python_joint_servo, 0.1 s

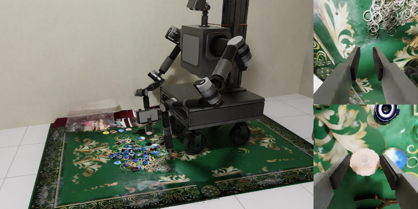R joints 119 -74 -139 -82 41 85 -50, 325 -142 56, -3 19 -98, 100 6 -2, 42. L joints -146 -55 6 101 115 74 -52, 346 309 129, -15 0 -99, -32 -95 5, 17. Camera 904 1614 945, -32 -88 -34, -94 34 0
right.servo_j([2.082, -1.294, -2.425, -1.439, 0.709, 1.492, -0.874])
right.gripper.move(0.042)
left.servo_j([-2.544, -0.953, 0.109, 1.770, 2.014, 1.297, -0.904])
left.gripper.move(0.017)

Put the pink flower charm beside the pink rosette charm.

right.servo_j([2.018, -1.245, -2.332, -1.490, 0.640, 1.505, -0.631])
right.gripper.move(0.038)
